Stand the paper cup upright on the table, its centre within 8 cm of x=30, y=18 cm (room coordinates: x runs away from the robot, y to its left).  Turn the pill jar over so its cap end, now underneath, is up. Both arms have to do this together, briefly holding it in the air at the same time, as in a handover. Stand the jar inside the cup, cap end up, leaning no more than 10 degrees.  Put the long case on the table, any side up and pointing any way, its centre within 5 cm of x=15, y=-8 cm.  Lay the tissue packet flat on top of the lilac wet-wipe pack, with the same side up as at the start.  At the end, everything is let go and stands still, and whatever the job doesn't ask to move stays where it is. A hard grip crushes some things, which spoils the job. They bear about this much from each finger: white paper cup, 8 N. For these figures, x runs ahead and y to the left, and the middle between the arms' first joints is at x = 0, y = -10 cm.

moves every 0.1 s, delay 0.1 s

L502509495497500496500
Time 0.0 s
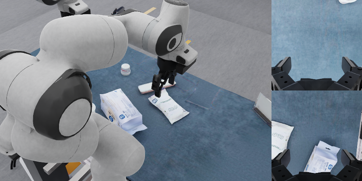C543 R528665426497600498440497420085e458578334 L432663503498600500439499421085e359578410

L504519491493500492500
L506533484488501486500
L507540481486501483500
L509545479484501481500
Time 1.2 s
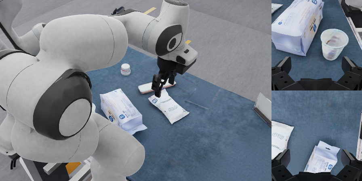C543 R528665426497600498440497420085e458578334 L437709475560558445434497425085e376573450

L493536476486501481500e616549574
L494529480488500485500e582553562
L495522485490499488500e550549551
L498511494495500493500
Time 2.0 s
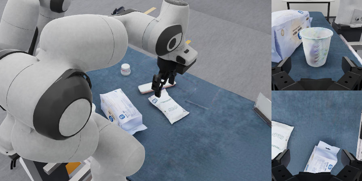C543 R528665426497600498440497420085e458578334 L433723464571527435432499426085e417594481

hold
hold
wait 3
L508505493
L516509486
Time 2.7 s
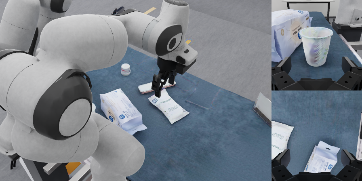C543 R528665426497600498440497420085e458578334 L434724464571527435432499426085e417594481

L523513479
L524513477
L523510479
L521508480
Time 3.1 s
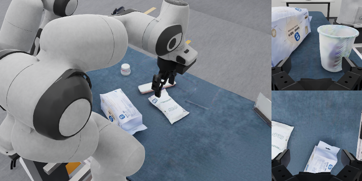C543 R528665426497600498440497420085e458578334 L443728456571526434432499427085e422596480

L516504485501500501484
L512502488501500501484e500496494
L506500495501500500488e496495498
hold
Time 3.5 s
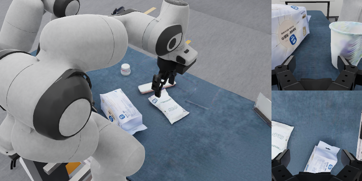C543 R528665426497600498440497420085e458578334 L449730450570527434432499427070e426597477

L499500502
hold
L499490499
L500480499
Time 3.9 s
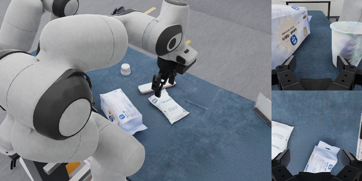C543 R528665426497600498440497420085e458578334 L449729450571527434432500427069e423595476

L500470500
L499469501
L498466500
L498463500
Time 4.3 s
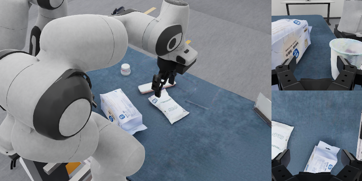C543 R528665426497600498440497420085e458578334 L450718450571527434432500427069e413584469

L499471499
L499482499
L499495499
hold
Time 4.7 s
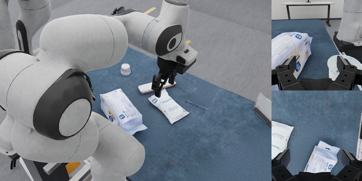C543 R528665426497600498440497420085e458578334 L450708450571527435432500427069e398576460

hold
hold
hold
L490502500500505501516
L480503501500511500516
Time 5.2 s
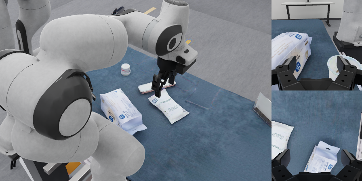C543 R528665426497600498440497420085e458578334 L449708450570527434431500428071e399576461

L475514504499519500512
L476524504499524500500
L487533501499523500500
L497531500499519499500
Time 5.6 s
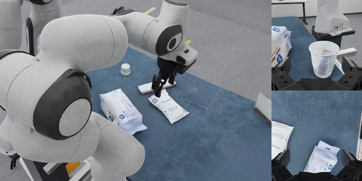C543 R528665426497600498440497420085e458578334 L439715450548528417413499450085e410582468

L500520499499512499500
L499512501499507500500
L499503501
hold
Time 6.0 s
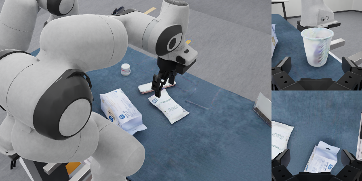C543 R528665426497600498440497420085e458578334 L439723450533527410406499465085e422592473

hold
hold
L504506489
L508511480
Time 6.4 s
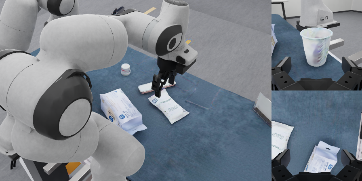C543 R528665426497600498440497420085e458578334 L439723450533527410406499465085e423592473

L511515470
L512514468
L512510470
L511508472
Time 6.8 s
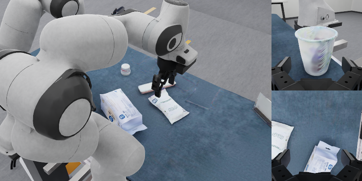C543 R528665426497600498440497420085e458578334 L443728438533526409406499465085e428595471

L508505478501500500484
L506503483501500500484
L503501492501499500488
L501500498
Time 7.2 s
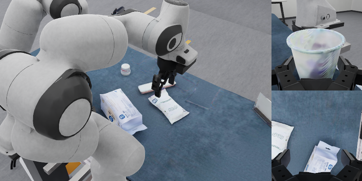C543 R528665426497600498440497420085e458578334 L446730429533527409406499465070e431595468

hold
hold
L500490500
L500480500
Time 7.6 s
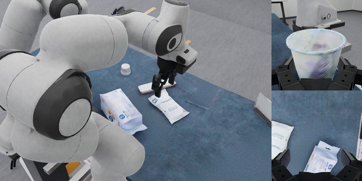C543 R528665426497600498440497420085e458578334 L446729429534527410406499465069e429594467

L499471500
L499470500
L499467500
L499463499
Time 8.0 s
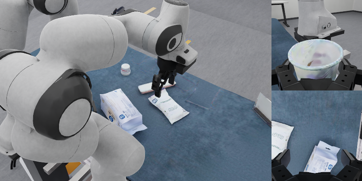C543 R528665426497600498440497420085e458578334 L447718429534527410406500465069e419584462

L499471500
L498482499
L498496499
hold
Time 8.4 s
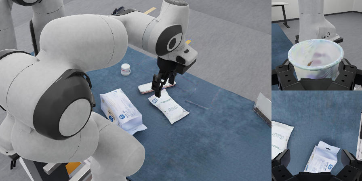C543 R528665426497600498440497420085e458578334 L447708429534527410407500465069e405576457

hold
hold
L497501513500498500500
L494501526500496500500
L489502544499492500500
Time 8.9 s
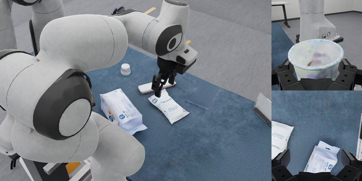C543 R528665426497600498440497420085e458578334 L446708432536528411407499463069e405577458

L487501551499491500500
L486502556500490500500
L487501557499490499500
L486502558499489499500
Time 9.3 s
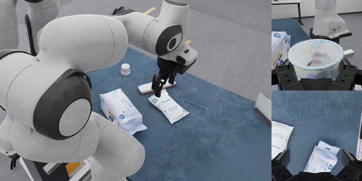C543 R528665426497600498440497420085e458578334 L441709454549528417414499449069e404579466

L485504559499490499500
L486502558500490500500
L487502557499490500500
L487502558499489500500
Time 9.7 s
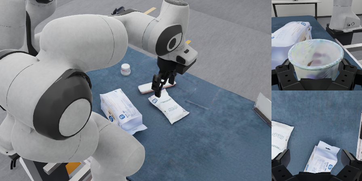C543 R528665426497600498440497420085e458578334 L434710479562528426423499436069e405585477

L487503559499489499500e494518529
L490507551500490499500e494519527
L491511543499492499500
L497522521499496499500
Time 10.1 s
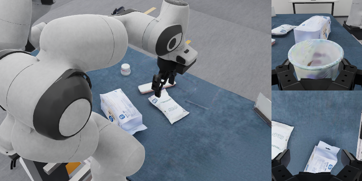C543 R528665426497600498440497420085e458578334 L428712503573528437435499424069e404592487

L502529507
L503526499
L501520501
L500514503
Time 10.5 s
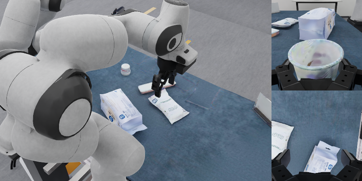C543 R528665426497600498440497420085e458578334 L428722506574527438436499423069e407601495

L501515501
L501510500
L501504501
L501499501500500500516
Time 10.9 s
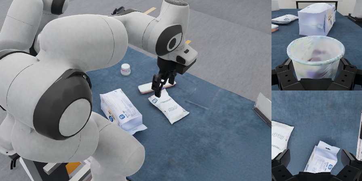C543 R528665426497600498440497420085e458578334 L428727506574527438436499423069e408605498

L501499501500500500516
L501500500500500500512
hold
hold
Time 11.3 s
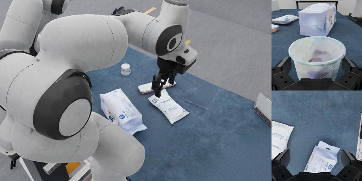C543 R528665426497600498440497420085e459578335 L428727506574527438436499423085e407605498

hold
R502508513500496500493 L489497509
R504515525500491500493 L478495518
R507526544500487500495 L468484526
R508530553501484500500 L468476525
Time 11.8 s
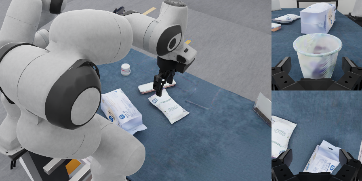C543 R529669433498600498448497415078e464575340 L422725511574528439437499423085e405605499

R509533559501482500500 L479477517
R509534558501482500500 L489482509
R510533559501482500500 L497492502
R510533559500481500500 L499498500
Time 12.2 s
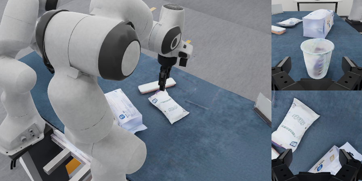C543 R532683457498600499473499404078e480571364 L414717518574527439436499423085e400603500

R510533560500481500500
R510534560501481500500
R510534559501481500500
R510533558500482500500
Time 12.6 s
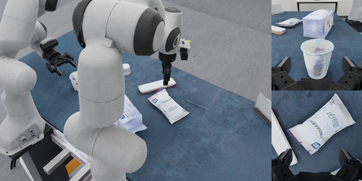C543 R535698482499600500502500400078e493577389 L414717518574527439436499423085e400603499

R510532558500482499500
R510532557501482499500
R507526546501486500500
R506520536500490500500
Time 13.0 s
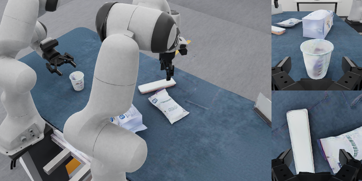C543 R538712505499600501529501404078e502589408 L414717517574527438436499423085e400603499

R504509520500494500500
R501504511500497500500
R500503504
R501503505500498500500
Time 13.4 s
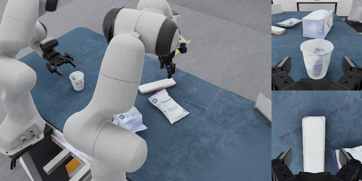C543 R540716513499600501536501407078e505596415 L414717517574527438436499423085e400603499

R501505507500497500500
R501505507
R501503504
hold
